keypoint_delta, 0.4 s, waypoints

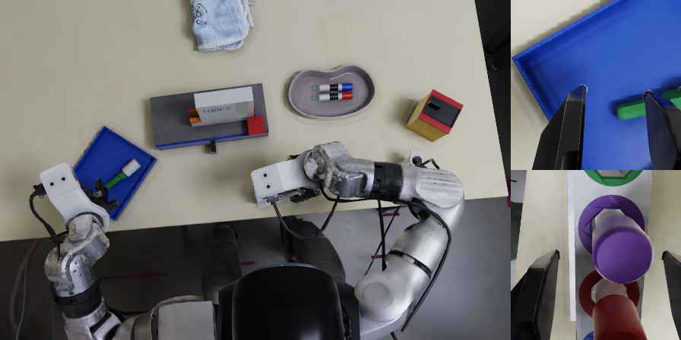R 69 876 105, -32 94 -11, -28 2 96, 51. L -311 849 102, -25 75 61, 92 0 38, 30. Camera 921, 0 99 15, 100 0 0

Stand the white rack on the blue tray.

R500499501500500497497499505 L514528500424500476448499429
